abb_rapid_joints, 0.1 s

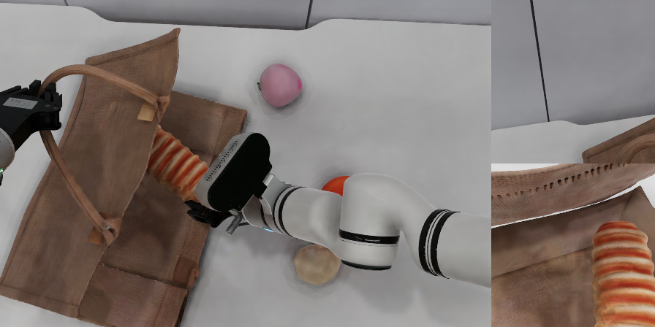R joints 74 104 -174 -60 58 10 36, 397 79 64, 32 54 -78, 84 -54 -4, 48. L joints -69 -53 18 -106 -161 -39 211, 476 276 207, 74 -12 -66, -16 -99 0, 12. Camera 161 17 932, 30 1 -95, 3 -100 0
T_ROB_R: MoveAbsJ [73.7,103.7,-174.3,-60.3,58.2,10.1,35.9], vmax, fine, tool0;
T_ROB_R: g_MoveTo 47.8;
T_ROB_L: MoveAbsJ [-69.3,-52.9,17.6,-106.0,-161.5,-39.1,210.5], vmax, fine, tool0;
T_ROB_L: g_MoveTo 12.3;

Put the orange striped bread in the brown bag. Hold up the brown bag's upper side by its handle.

T_ROB_R: MoveAbsJ [74.5,106.5,-177.3,-55.1,70.2,6.3,25.1], vmax, fine, tool0;
T_ROB_R: g_MoveTo 4.8;
T_ROB_L: MoveAbsJ [-70.7,-53.1,19.6,-106.1,-160.6,-39.7,208.2], vmax, fine, tool0;
T_ROB_L: g_MoveTo 0.0;
